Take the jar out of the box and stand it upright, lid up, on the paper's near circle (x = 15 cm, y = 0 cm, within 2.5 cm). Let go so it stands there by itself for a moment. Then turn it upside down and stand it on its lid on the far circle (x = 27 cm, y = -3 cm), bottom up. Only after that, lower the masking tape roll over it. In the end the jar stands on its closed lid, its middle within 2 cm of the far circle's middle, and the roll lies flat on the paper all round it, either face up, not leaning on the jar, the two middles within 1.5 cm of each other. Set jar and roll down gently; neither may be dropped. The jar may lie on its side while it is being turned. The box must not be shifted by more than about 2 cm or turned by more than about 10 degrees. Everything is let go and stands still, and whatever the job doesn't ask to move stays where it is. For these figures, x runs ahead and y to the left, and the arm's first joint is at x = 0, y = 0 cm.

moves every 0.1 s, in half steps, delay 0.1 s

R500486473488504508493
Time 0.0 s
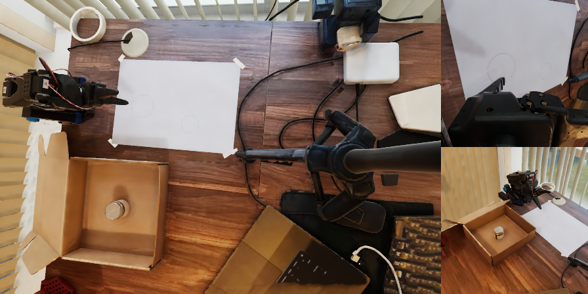C580 R427641283560580497421560509115

R501468448478508512493
R502460436477508516488
R502458436479506519492
R503470459487502509495
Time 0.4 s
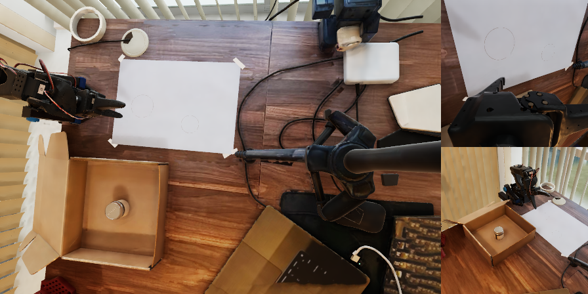C580 R426637274549586484414550506105

R499478457488500511491
R496474439486498521492
R498478453489500515494
R495488453492496515490
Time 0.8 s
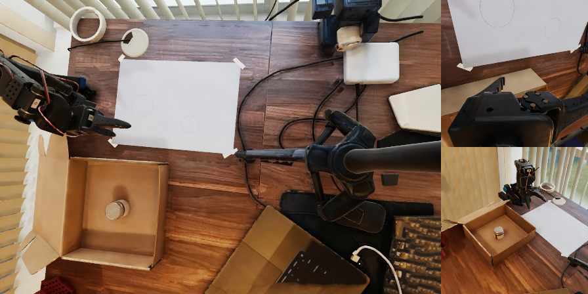C580 R426632263539589476409541502095

R489492437490492522491
R490494450494496517493
R490496450496492517490
R486498437498486521491
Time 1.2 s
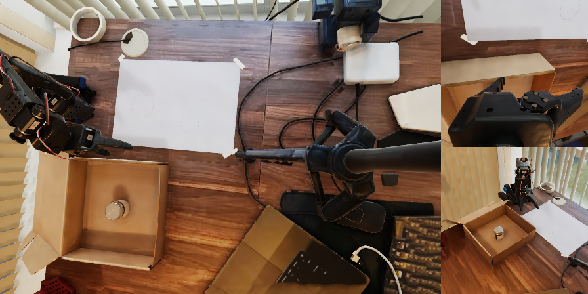C580 R423631253528592473404528496085

R491498451499490514494
R490496450499486514491
R486496437501478518492
R492498456499488511495
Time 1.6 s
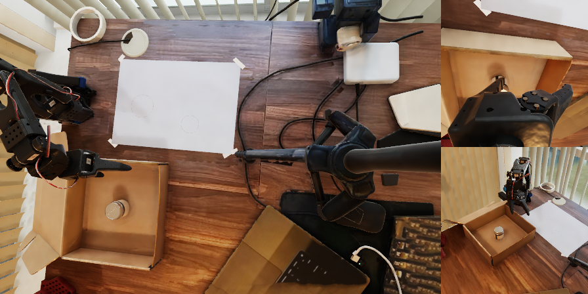C580 R421631242517595476402514486073

R492504459500488508494
R487510447502482511495
R487510453504486510500
R492508461500490506500
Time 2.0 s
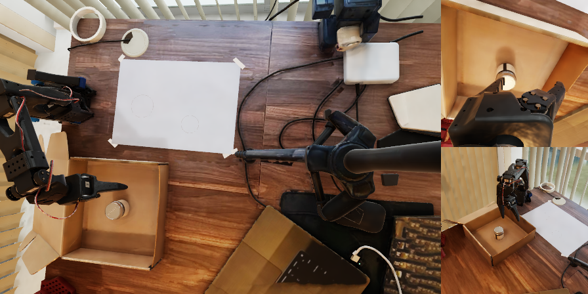C580 R418632233511597480403506476066

R495512467498492504500
R494512473501492504500
R495508477501492504500
R495506480500494503500
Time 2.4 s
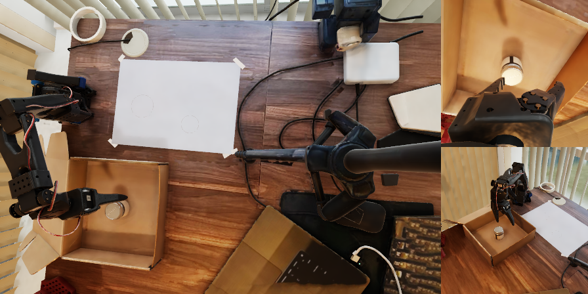C580 R417635226509598482405503470066

R495504483
R495504486499496501500
R497504484
R497504484501496501500
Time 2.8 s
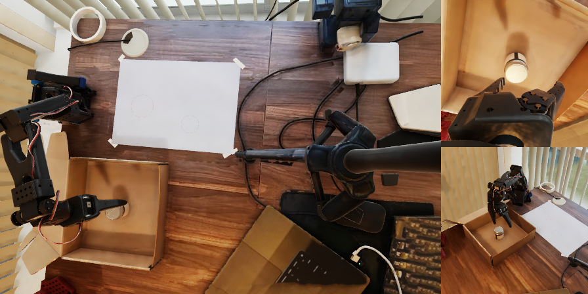C580 R416636224508598483405502468066

R496504487
R499500493
hold
R500498497
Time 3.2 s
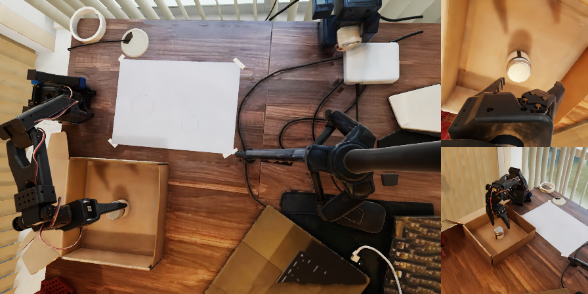C580 R416637222507599484405502467066

hold
hold
hold
hold
R497528497
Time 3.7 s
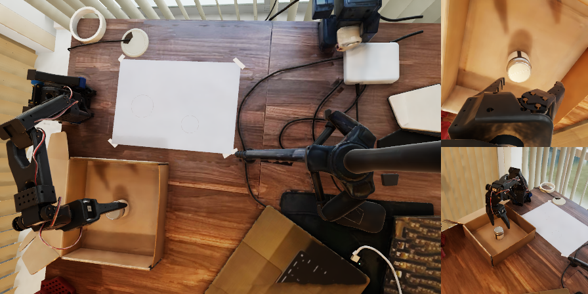C580 R416637222507599484406502467066

R495558494
R494558503
R496542504
R501522504501498501479
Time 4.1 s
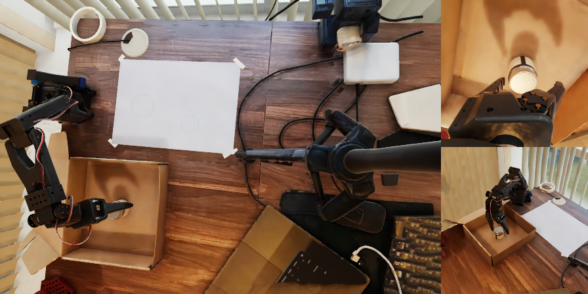C580 R415646221508598482406501467066

R507508505503498500479
R510504505501496501470
R510504505500496500481
R504504504501498501488
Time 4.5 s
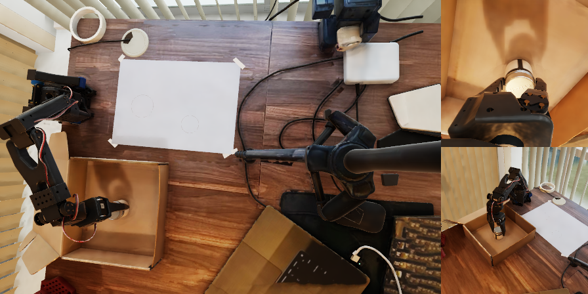C580 R416647222508598483406501465040

R503502503501500501489
R506460519503496500489
R507416534501492501489
R513406553496486498490
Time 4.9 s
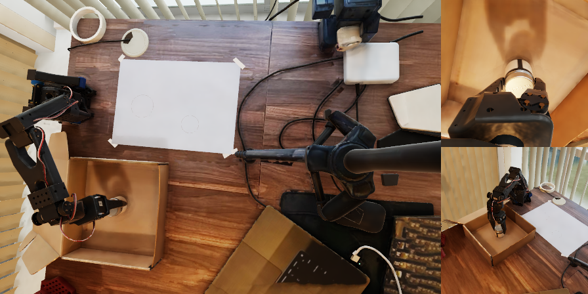C580 R415641226506599489406501465040

R524414568492478497490
R522454578499474499490
R519480572499476499490
R517488569500476500490
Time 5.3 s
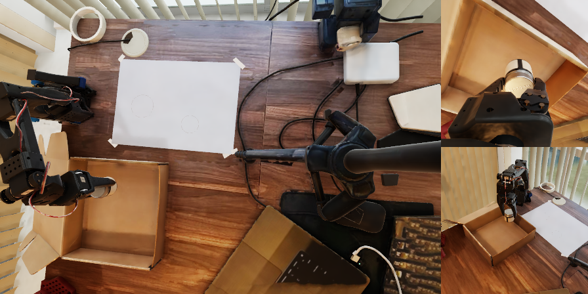C580 R418630238509599487412502452040

R518492567499472499490
R518496570499468499490
R514498554499474499490
R513498553499472499490
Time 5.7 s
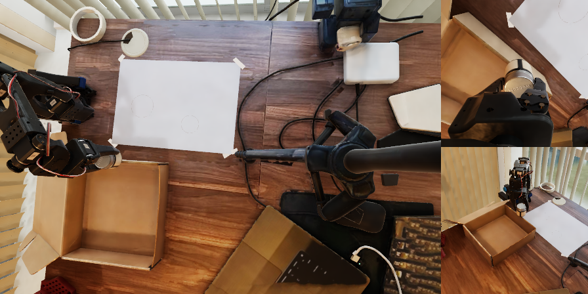C580 R421629251511599489423502436040

R515498564499464499490
R515506567499458499490
R514516563499460499490
R513526559499460499490
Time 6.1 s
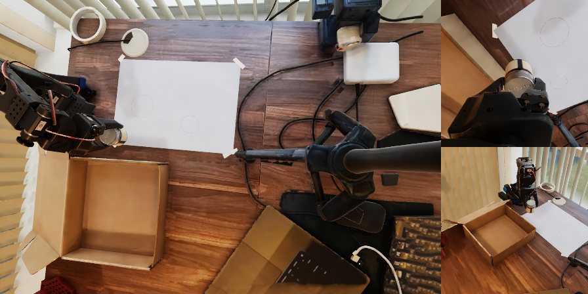C580 R424630264514599492442502419040

R514532557499460499490
R512534554499460499490
R510532547499464499490
R507522531499476499490
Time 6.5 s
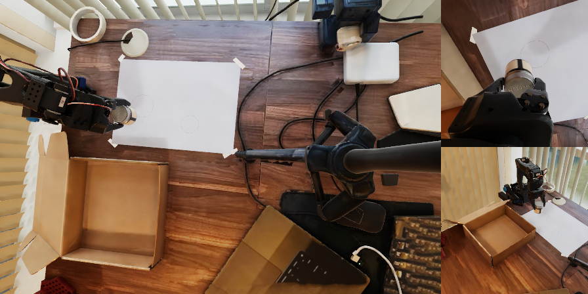C580 R426637275515599496467502406040

R505522520499484499490
R505524517499488499490
R503524516499490499490
R501520513500490500490
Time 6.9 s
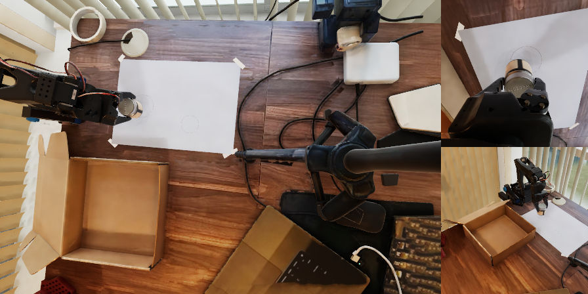C580 R428641279517598497477502403040

R501516510500492500490
R502514509500494500490
R502514509500494500490
R501514510500492500490
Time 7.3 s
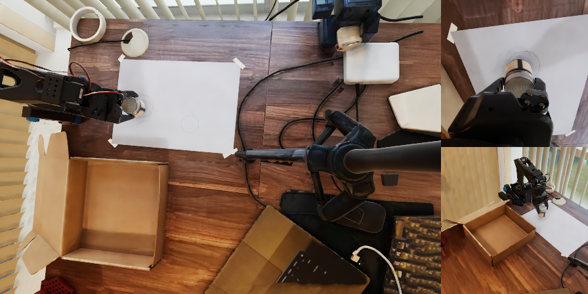C580 R428645280517599498480501402040

R501514510500492500490
R501508507
R501504504
R501500504
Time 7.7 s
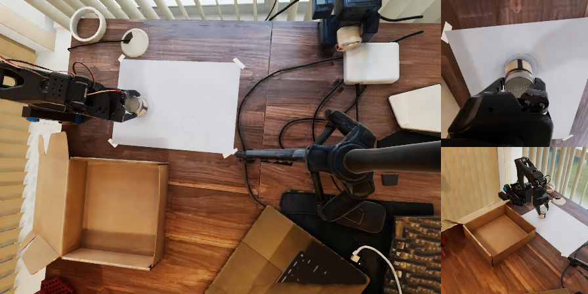C580 R428647281517599499483501401040

hold
hold
hold
hold
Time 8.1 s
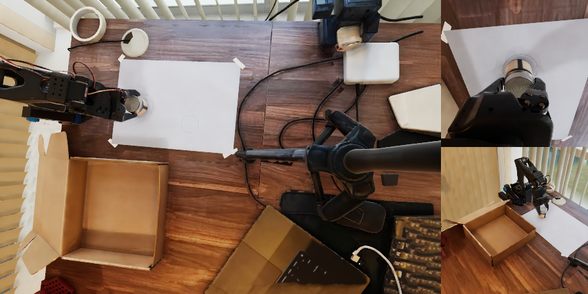C580 R428647281517599499484501401040

hold
hold
hold
R500504500
R500506500
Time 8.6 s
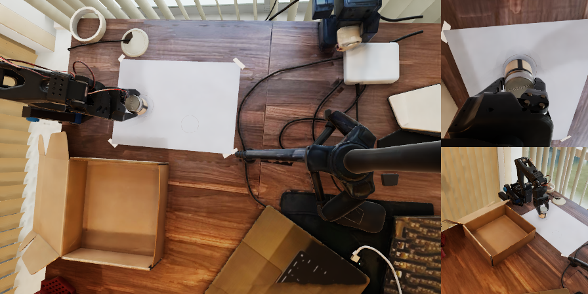C580 R428647281517599499484501401040

R501504499499502499514
R500500497500502500513
R497502494501504510518
R495502491505508520511
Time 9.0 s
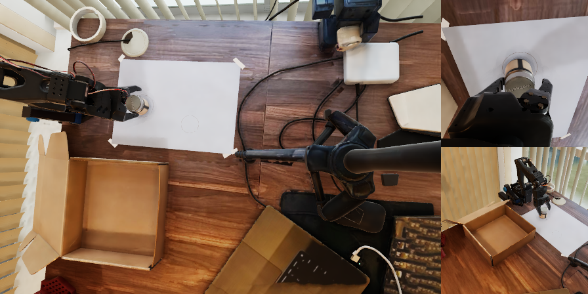C580 R428648281516599499484501401054

R495500491506508527508
R496500493506506530500
R497500494505506533500
R496500496507506534500
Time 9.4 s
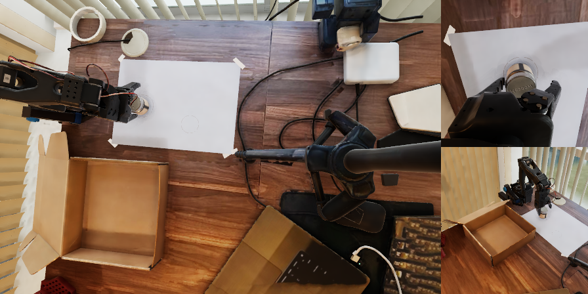C580 R427648281497600502483502401061

R496500496507504534500
R496500496507506534500
R497498494507506534500
R496498496507506534500
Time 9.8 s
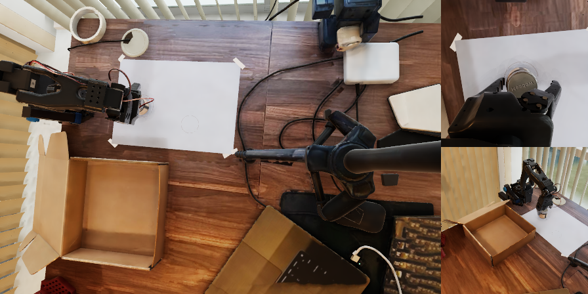C580 R426648281468595508482502402061

R499500496503506519500
R502500496500504506500
hold
hold
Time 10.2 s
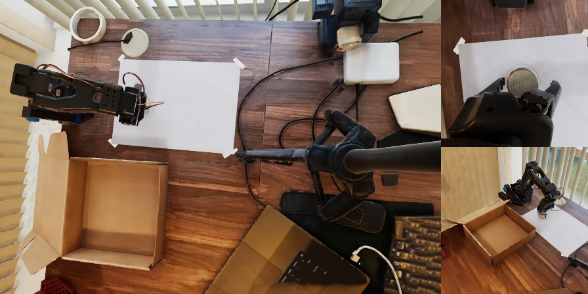C580 R426648281461592509482502402061

hold
hold
hold
hold
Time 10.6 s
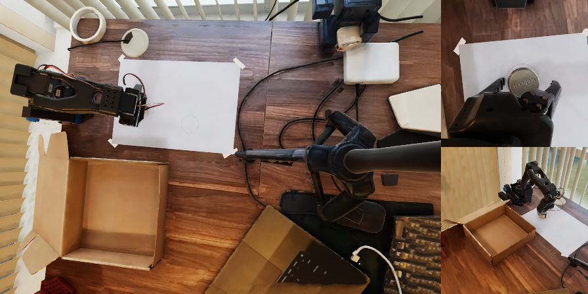C580 R426647281461591510481502402061

hold
hold
R500504503500500500483
R498506504500498500483
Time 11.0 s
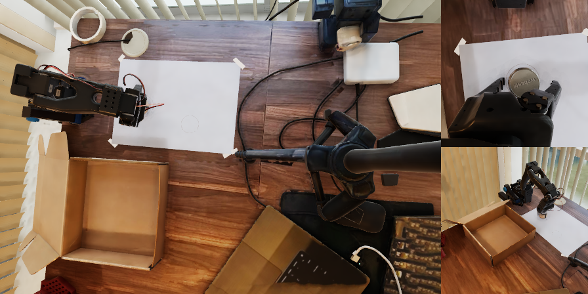C580 R426648280460591510481502402059

R500506506500496500472
R501502507500496500481
R501502504500496500488
R500502503500498500488
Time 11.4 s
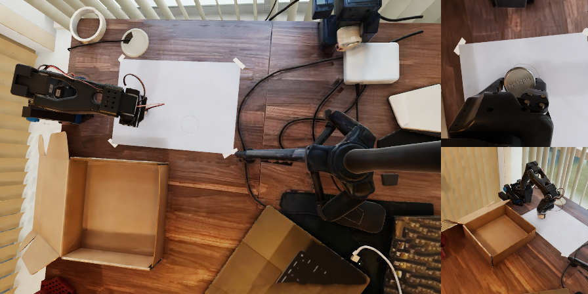C580 R426648280460591510481502402041

R506494500497500484489
R511484498493502469490
R516482497493502460490
R519486497492500459490
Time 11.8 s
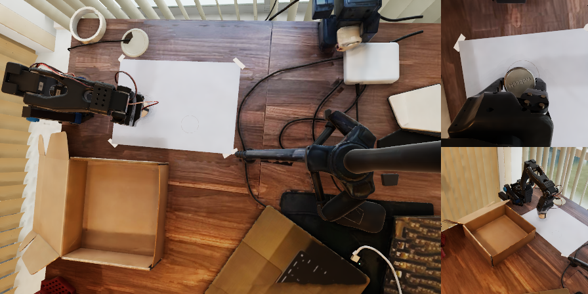C580 R428646280473596507481502402041

R519490497492500459490
R520490495492502459490
R521492497492500461490
R521494497492500461490
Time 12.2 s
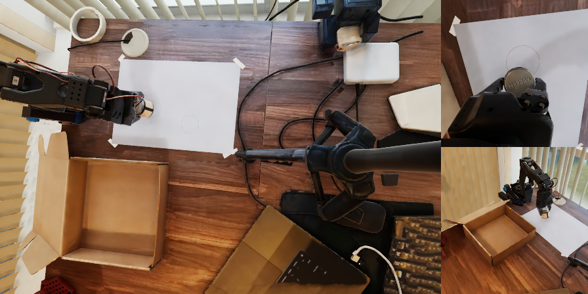C580 R432644279504600501481502402041

R523494495492500459490
R523494495492500459490
R524494494491500460490
R524494494491500460490
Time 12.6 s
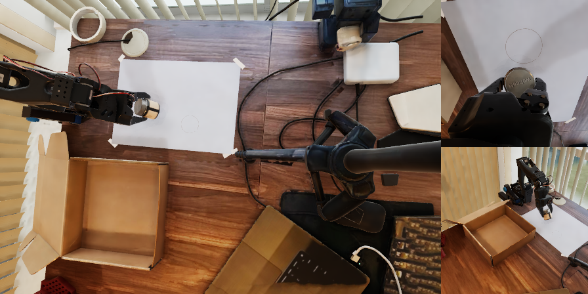C580 R436644278528596496481501402041

R524494494492502459490
R524494494492502459490
R522498494491502460490
R517500495491500460490
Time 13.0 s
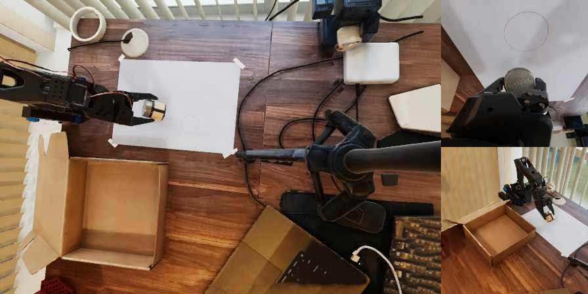C580 R441645277555583490481501402041

R517498495489502458490
R517498495491502460490
R516500494491502460490
R512506495492502464490
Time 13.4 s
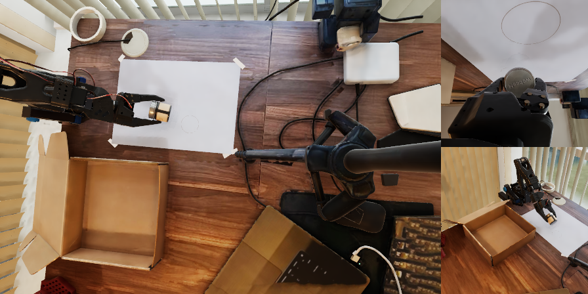C580 R444644276575564485480501402041

R507506499495500477490
R504506499495500483490
R504506499494500476490
R504510499494500476490
